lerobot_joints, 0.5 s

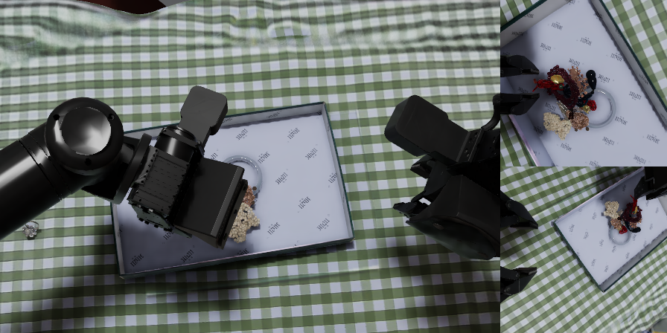R joints -27 -59 41 -132 -50 79 15, 349 -197 145, 17 30 -94, 87 -50 0, 50. L joints -49 36 -75 -92 132 59 72, 352 106 63, 2 -1 -100, -42 -91 0, 26. Camera 158 27 904, 30 -2 -95, -6 -100 0
{"right_j1.pos": -26.9, "right_j2.pos": -59.5, "right_j3.pos": 41.5, "right_j4.pos": -131.5, "right_j5.pos": -50.1, "right_j6.pos": 78.9, "right_j7.pos": 14.9, "right_grip.pos": 48, "left_j1.pos": -48.8, "left_j2.pos": 35.7, "left_j3.pos": -75.3, "left_j4.pos": -91.8, "left_j5.pos": 131.5, "left_j6.pos": 58.7, "left_j7.pos": 71.9, "left_grip.pos": 25}

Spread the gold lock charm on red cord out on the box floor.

{"right_j1.pos": -26.9, "right_j2.pos": -59.5, "right_j3.pos": 41.5, "right_j4.pos": -131.5, "right_j5.pos": -50.1, "right_j6.pos": 78.9, "right_j7.pos": 14.9, "right_grip.pos": 47, "left_j1.pos": -49.8, "left_j2.pos": 34.8, "left_j3.pos": -78.7, "left_j4.pos": -89.3, "left_j5.pos": 129.8, "left_j6.pos": 56.7, "left_j7.pos": 68.2, "left_grip.pos": 25}
